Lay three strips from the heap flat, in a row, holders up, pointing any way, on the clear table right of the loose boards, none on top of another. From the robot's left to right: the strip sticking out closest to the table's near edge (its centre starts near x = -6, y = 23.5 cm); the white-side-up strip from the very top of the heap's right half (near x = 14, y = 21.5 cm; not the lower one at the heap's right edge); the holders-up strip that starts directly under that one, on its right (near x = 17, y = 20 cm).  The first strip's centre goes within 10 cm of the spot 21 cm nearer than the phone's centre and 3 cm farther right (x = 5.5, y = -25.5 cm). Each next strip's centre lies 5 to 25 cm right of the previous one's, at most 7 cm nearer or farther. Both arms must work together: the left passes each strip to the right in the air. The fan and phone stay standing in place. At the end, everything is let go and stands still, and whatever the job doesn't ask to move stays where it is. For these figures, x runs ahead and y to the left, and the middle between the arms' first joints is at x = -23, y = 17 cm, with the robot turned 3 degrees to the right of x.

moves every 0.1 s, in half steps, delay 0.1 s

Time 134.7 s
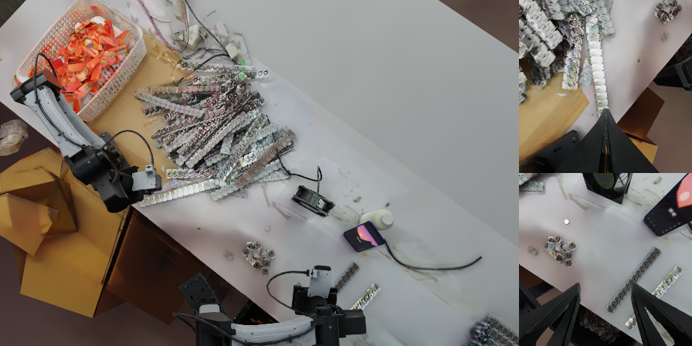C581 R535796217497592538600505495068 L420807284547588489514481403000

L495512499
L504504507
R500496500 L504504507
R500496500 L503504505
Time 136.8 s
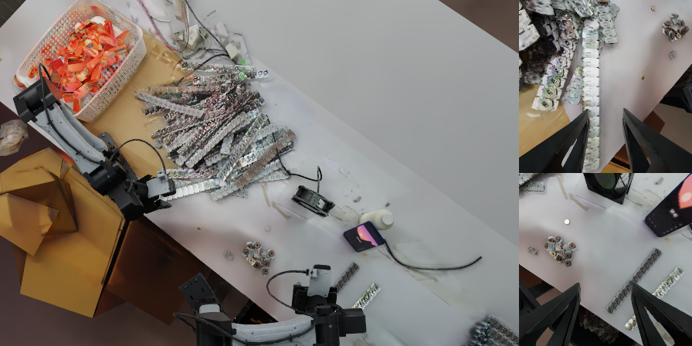C581 R535797217497592538600505495068 L430820280556582493524475406046

L504510507
L502510508
L502510508
L501510506
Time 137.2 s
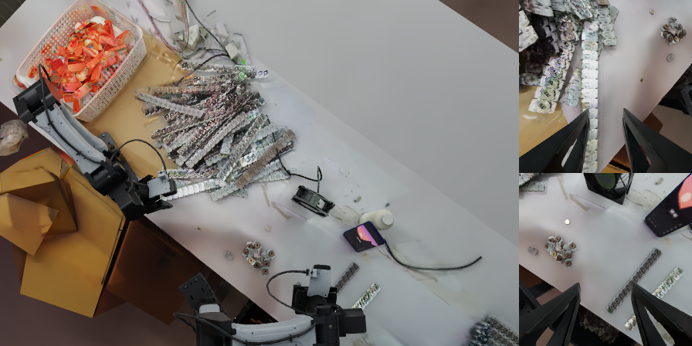C581 R535797217497592538600505495068 L430820280557582493525474407046

L500508507
L500504504
hold
hold
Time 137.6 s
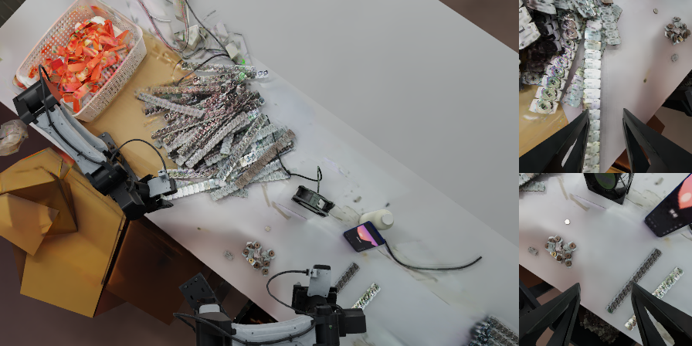C581 R535797217497592538600505495068 L430821281557582494526475407046

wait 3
L498504501504502502500
L497508502507502505500
L496516505515504510500
L494522506519504512500
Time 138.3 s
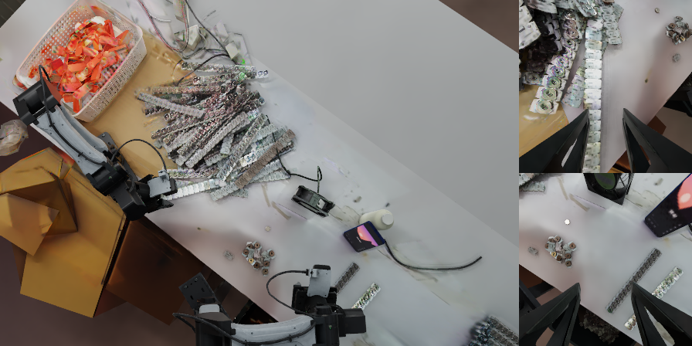C581 R535796217497592538600505495068 L430823281555583496527478406046

L494520506519506512500
L495514503516506512500
L499502498511506507500
L499502498508504507500
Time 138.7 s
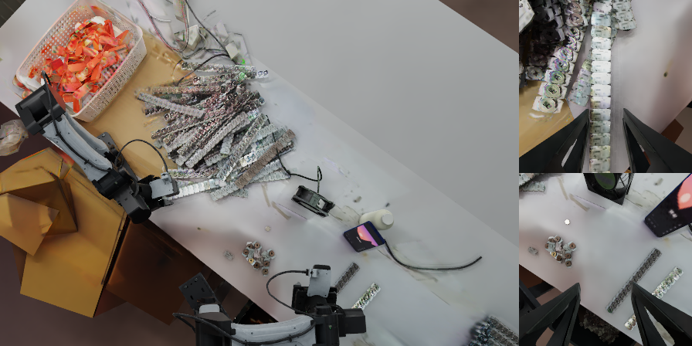C581 R535796217497592538600505495068 L428827283550587503527488404046

L499502498508504507500
L498504501508504507500
L498506501508504507500
L498506501508504507500
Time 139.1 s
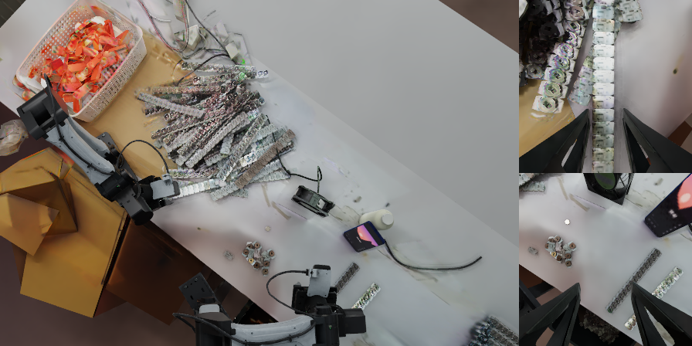C581 R535796217497592538600505495068 L428829284548588506527492404046

L498506501508504507500
L499502498507504505500
L501498497505502504500
L501494495
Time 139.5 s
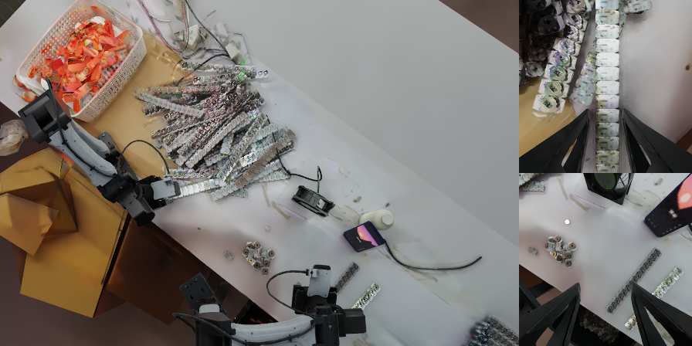C581 R535796217497592538600505495068 L427831285545589509527496404046

L503492494
L503492494
L503492494
L501494495
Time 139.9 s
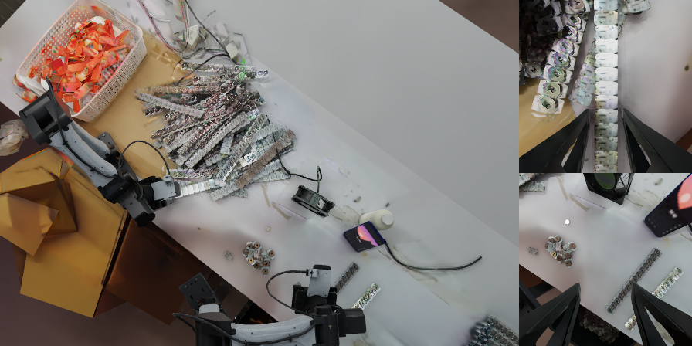C581 R535796217497592538600505495068 L428830284546589508527495404046

hold
L497502502
L497502502
hold
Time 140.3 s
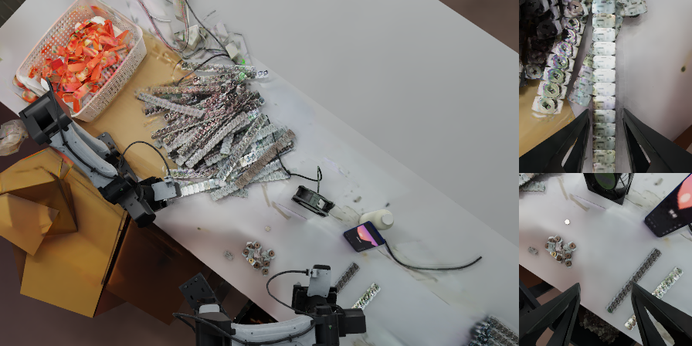C581 R535796217497592538600505495068 L428830284545589509527496404046

hold
hold
hold
R496496505502502503500 L499500498500502500460
R493492508504504507500 L499500498500500500460
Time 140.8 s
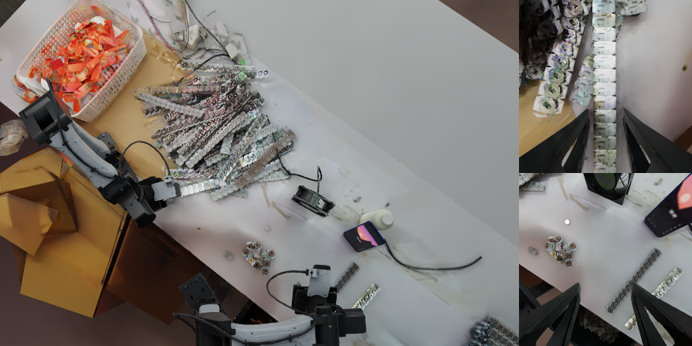C581 R535796217497592538600505495068 L428830284545589509526497404029

R483484519509508516500 L500500500500500500472
R476478530514512524500 L500500500500500500472
R467474539519516533500 L500500500500500500472
R461476545523518540500
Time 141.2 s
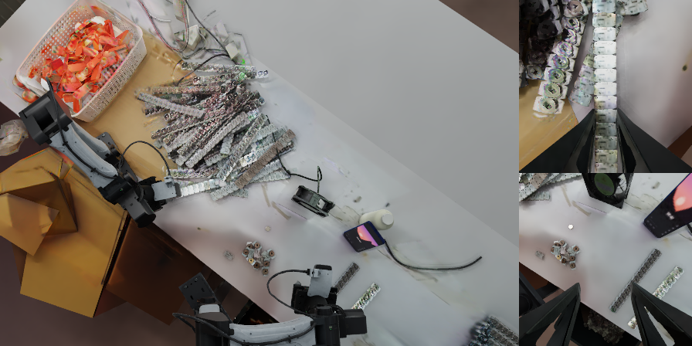C581 R534792219495591541599510490068 L428830284545589509526497404029

R457478550524518546500 L502492496495500496490
R455480551523520549500 L506486494492500493490
R455478551523520549500 L513468490484500488490
R455476551523520549500 L518454487479498484490
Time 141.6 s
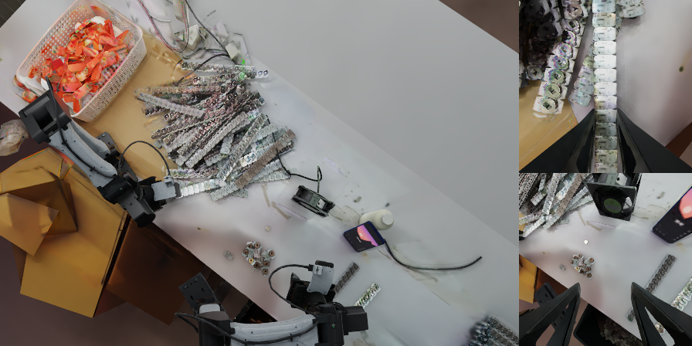C581 R529787225485585551595527484068 L429828283547588506526493404029

R455476551523520549500 L526436490471498482490
R458478552525520548500 L535426496468496484490
R468486541520516539500 L528442496475498489490
R468490541518516540500 L531440494473500490490
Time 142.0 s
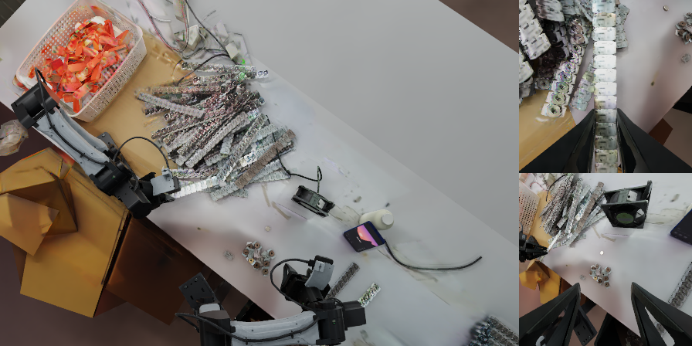C581 R524783231477576560588543480068 L433818284556583497529477407029

R462494542519516542500 L533440493471502489490
R464498537516512539500 L532444496472500491490
R457500541517514546500 L545438490466502485490
R452496546520516546500 L556440489463504484490
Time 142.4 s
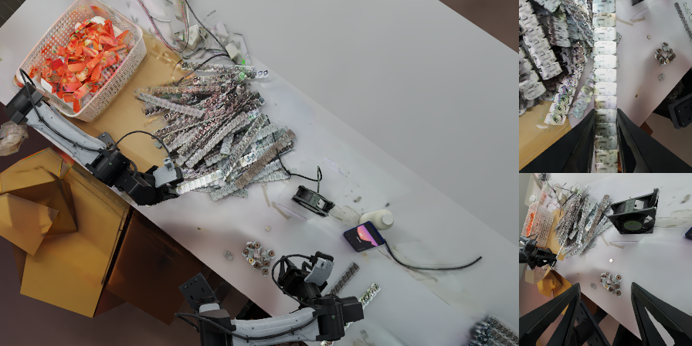C581 R522781235473569567582553478068 L438811285559580489530466411029

R445496552523518552500 L573440491456502479490
R446492554523520552500 L587432483450504473490
R450484554524520546500 L594426479447506468490
R456480555525522543500 L599424476448506465490
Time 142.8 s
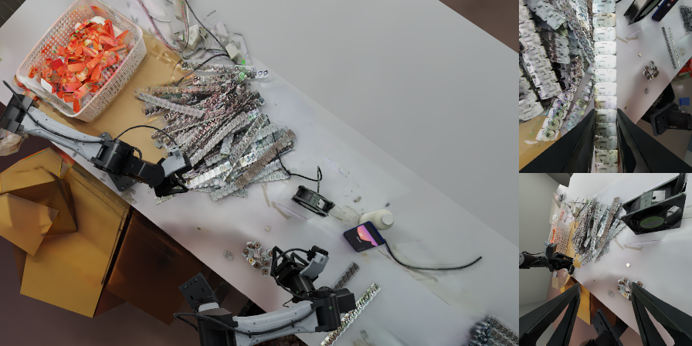C581 R514782242464557574566572477068 L447807289563575480535449422029

R462482554526522541500 L602416476449506463490
R465484555526522541500 L603410478448506461490
R469484555525522539500 L604404480447504459490
R469484555525524539500 L603402483446502457490
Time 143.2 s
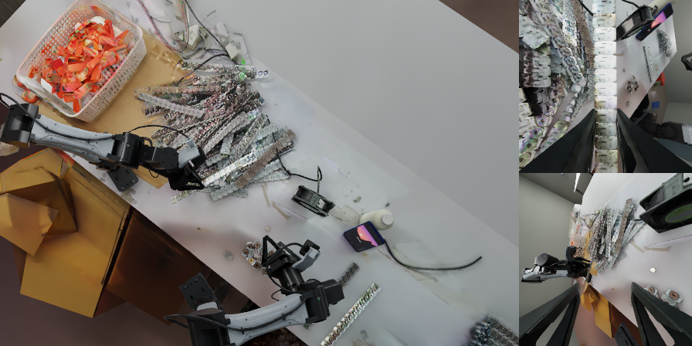C581 R506780249462543582549584479068 L460803290570564468533431436029

R472482555526524538500 L602400485447502456490
R473482554526524538500 L602398490447500456490
R479482556529522539500 L602394493447500456490
R483482556529520539500 L601390495449500455490
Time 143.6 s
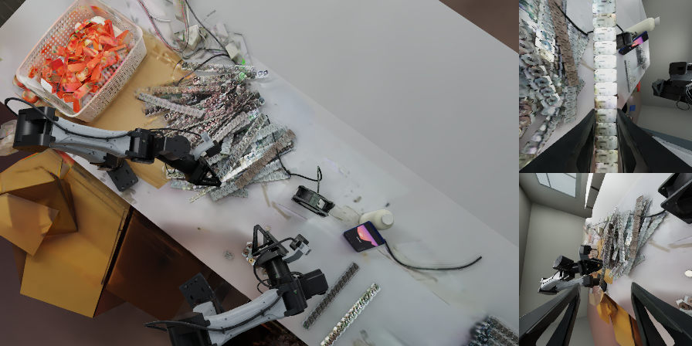C581 R499779257466529590531593482068 L474798290578549460529416454029

R488478555529520539500 L597388497449498455490
R493470560530520536500 L594388499449498455490
R486468564530518536500 L592388500449498455490
R474464568533520537500 L590388504451498454490
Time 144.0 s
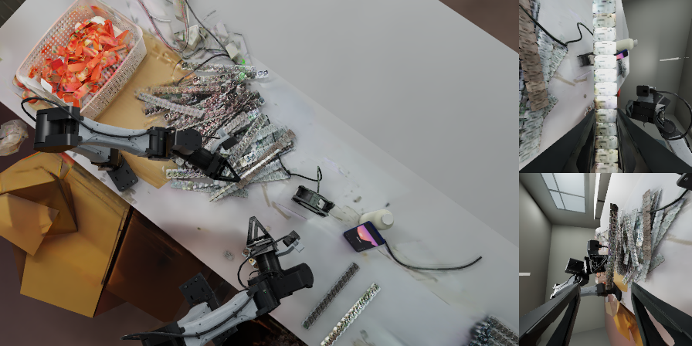C581 R496780262471518594513598486068 L488791291584530456522405476029

R466460577531518530500 L576392505456498456490
R463456581529518523500 L559400503464500461490
R465450580528518516500 L542408501470502464490
R478448566527518510500 L528420500478502469490
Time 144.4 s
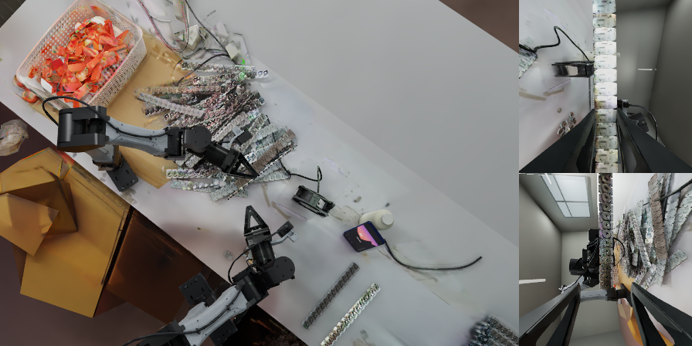C581 R490781271471511595500599489068 L499784292589514455512401495029

R497452550523518503500 L515436498487504473490
R514466533518516499500 L506446499493504479490
R514482529512514498500 L503454498496504481490
R506490527509510495500 L502458499497504483490
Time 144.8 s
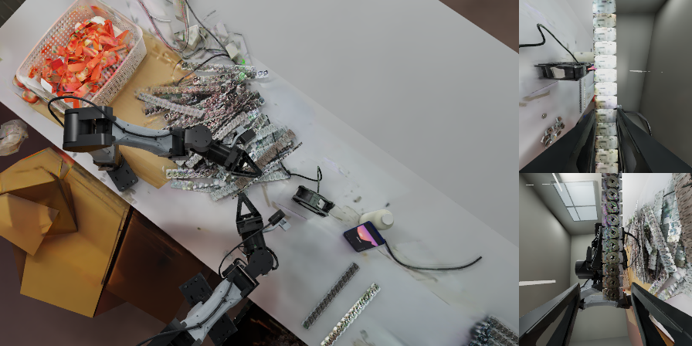C581 R487776278474504597496600495068 L501781292589508456509400500029

R504490523508508493500 L502460499497504483490
R505488518509508492500 L501460497497504483490
R506488519509506492500 L501464497500504484490
R506488522509506492500 L501472497500504488490
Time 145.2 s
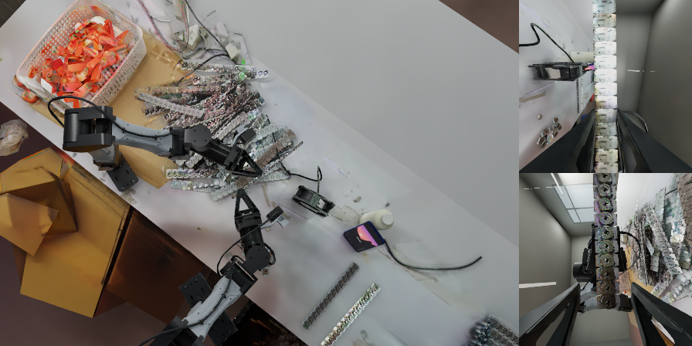C581 R486777280476504597495600495068 L501778292589504455505400500029

R505486520509504492500 L499482498500504493490
R507482517510504490500 L500494500
R511480512510506490500 L498500501
R510482510510506490500
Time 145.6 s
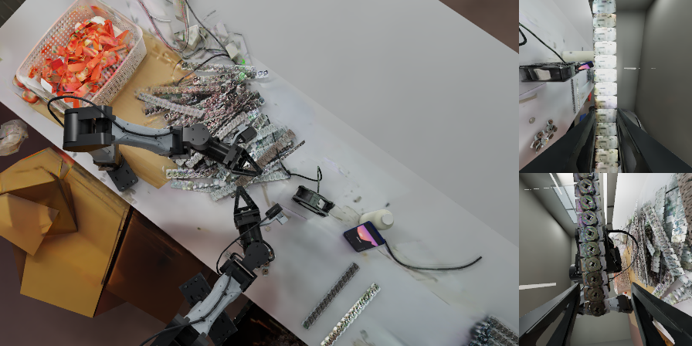C581 R486777282476504597494600494068 L501775292588501453501400500029

R508484509510504490500 L500504500
R507484508510504490500 L500504500
R506484506509502492500 L500504500
R505484504509502492500 L500504500
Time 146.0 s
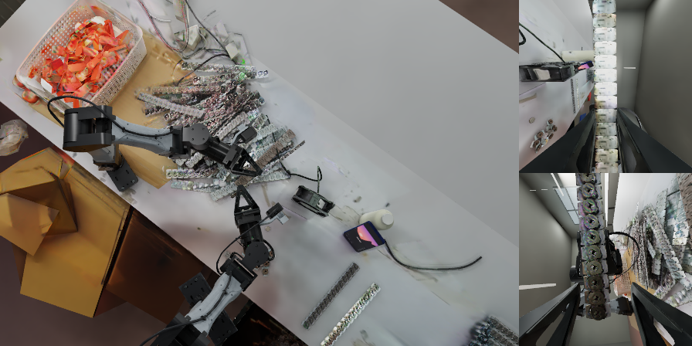C581 R487777282477503597496600496068 L501775292588500453501400500029

R504488502506502494500 L500504500
R501494502 L500504500
L500504500
L500504500
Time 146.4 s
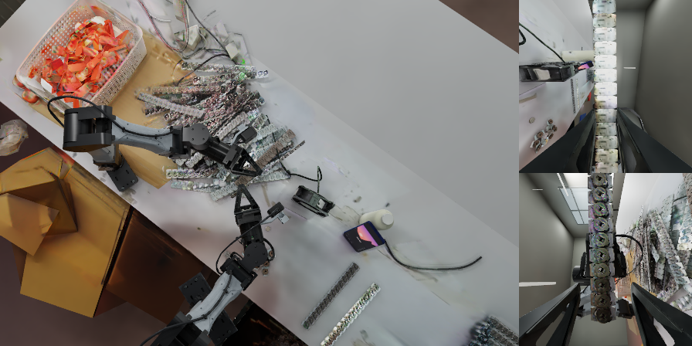C581 R487775283478501598498600499068 L501775292588500453501400500029

L500504500
L500504500
hold
hold
hold
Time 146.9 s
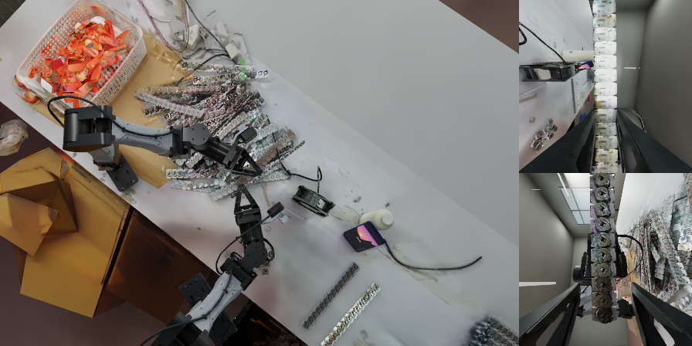C581 R487775283478501598498600499068 L501776292588501453501400500029

hold
hold
R499500498500498500460
R499502498500500500460
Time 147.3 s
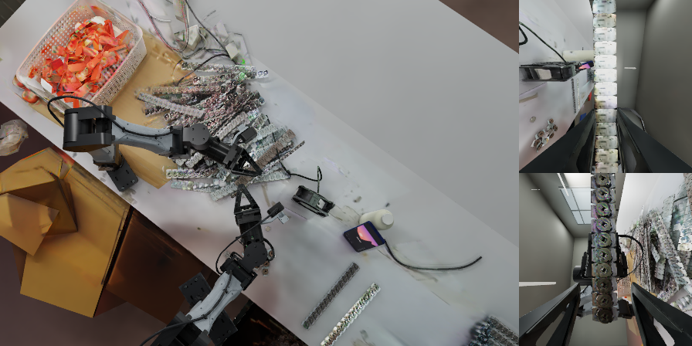C581 R487775283478501598499600499050 L501776292588501453502400500029

R499500498500498500460
R499500498500498500470
R499502498500500500471
R499500498500500500471
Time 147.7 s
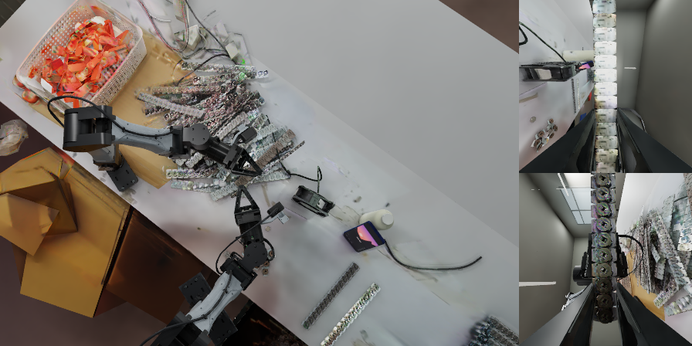C581 R487775283478501598499600499030 L501776292588501453502400500029

R500502500500500500471
L500500500500500500524
L500500500500500500524
L500500500500500500521
hold
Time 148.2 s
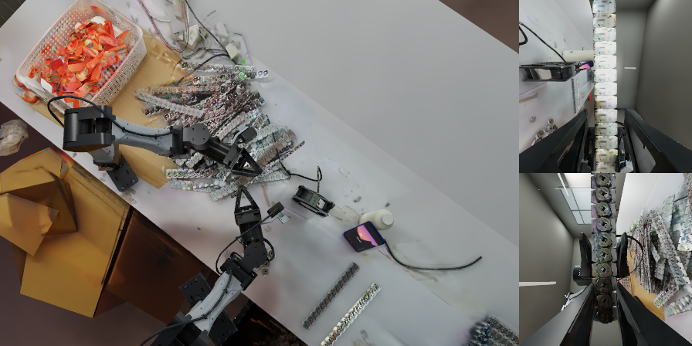C581 R487775283478501598499600499030 L501776292588501453502400500052

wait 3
R503500489 L492500507
R507500480 L486500512
R515504454495498496490 L465500532
R522508430492498493490 L443500546
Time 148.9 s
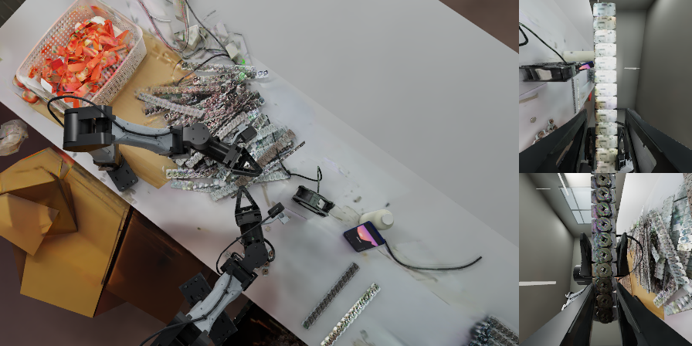C581 R489775281478501598499600499030 L500776294589502454502400500052

R522514421488496491490 L432496550
R511530418477492488490 L430492542
R506544418468488484490 L429496534501506497500
R507544415463488480490 L438502521499506498500
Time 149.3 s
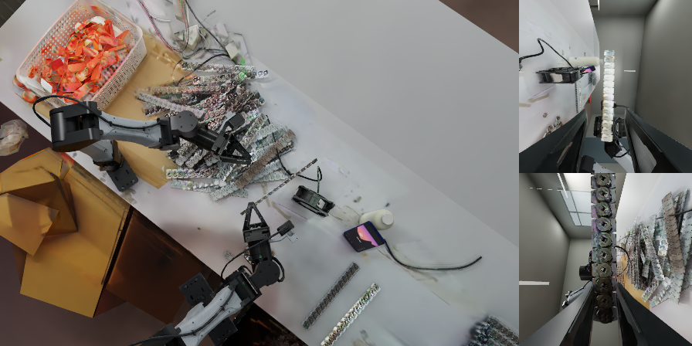C581 R496775268482509598509599492030 L491776304590501456502400501052

R503544413462486478490 L451500512499506498500
R496554405458486478490 L470498501501508497500
R496560396456486479490 L480496498501506497500
R494558388455484477490 L486498496
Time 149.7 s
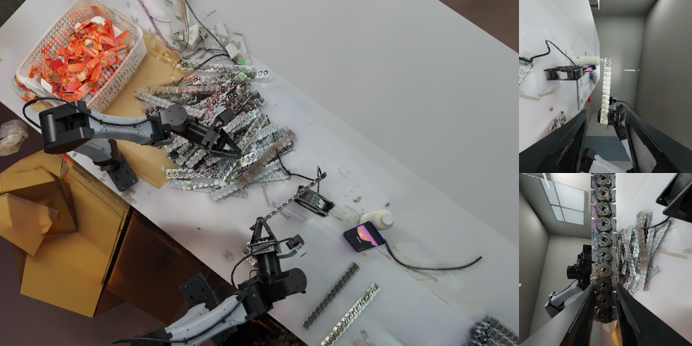C581 R502779259484527595523595477030 L487776306589501455502400501052

R491552383453484474490 L486498496
R485548382452482472490 L487498498
R479542390456480475490 L487498498
R474538402458480478490 L490496499
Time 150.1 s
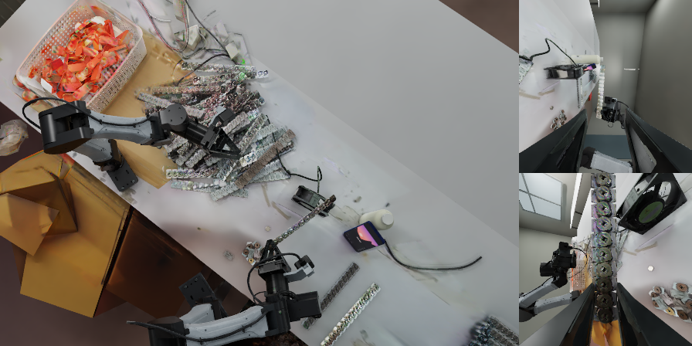C581 R508785242491549586541581458030 L486776305589501454502400501052

R480534408460482482490 L495496499
R488530410461484481490
R495530411461486481490
R500532415462488482490
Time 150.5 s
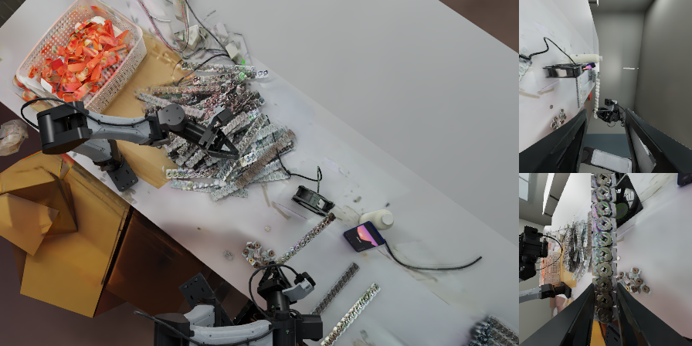C581 R511790227497567574555563445030 L485776305589500454501400501052

R502534418464490481490
R504546431464490481490
R511556438466492480490
R512570449465492479490
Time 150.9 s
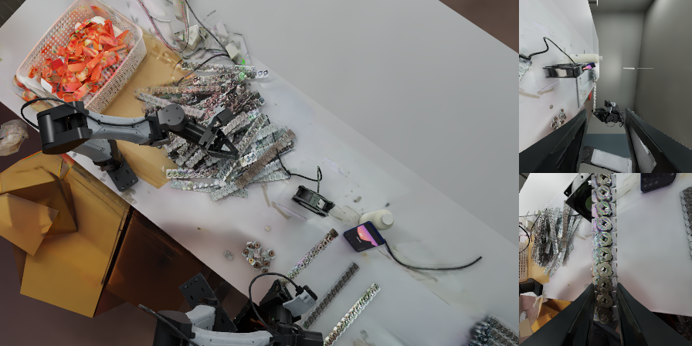C581 R515797216506579561565543438030 L485776305589500454501400501052

R516578452464494477490
R522578453465496474490
R529576454465498471490
R528578456468498472490
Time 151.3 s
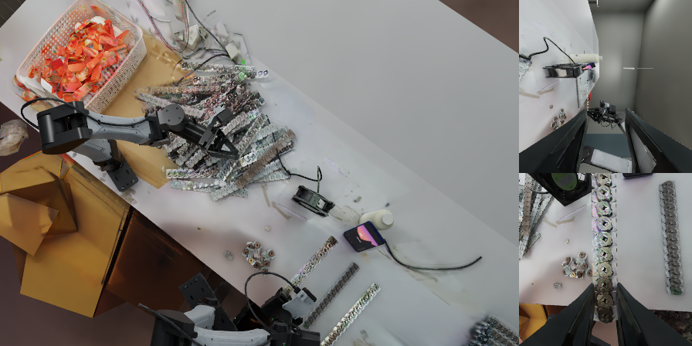C581 R518809209515587546571523434030 L485776305589500454501400501052

R528580461469498474490
R528576464473498476490
R520570475481500483490
R513570483488500491490
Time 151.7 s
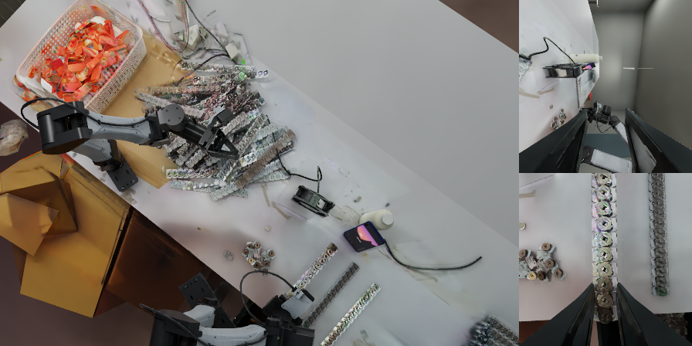C581 R522821204526590534574504433030 L485776305589500454501400501052

R503560494
R498548497
R496530500
R492520502
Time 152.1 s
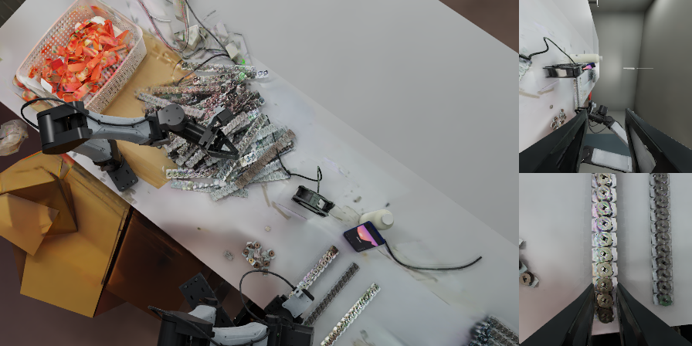C581 R524828202529590531574499433030 L485776305589500454501400501052

R486514503503502505524
R481514504502502508524
R477494504503502510521
R475472505504502511500
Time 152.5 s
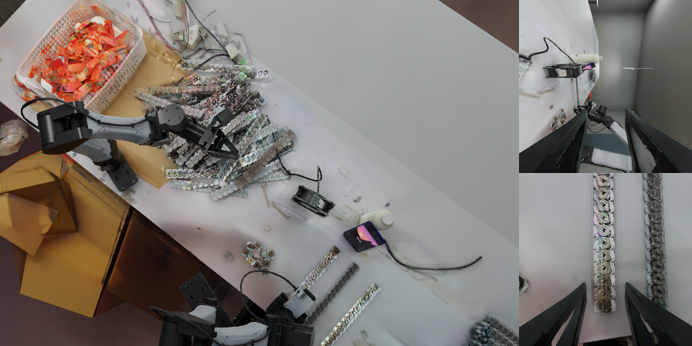C581 R525828202531590531574497433052 L485776305589500454501400501052

R475448505504502511500
R484432504502502508500
R484434504502502508500
R477450504504502511500
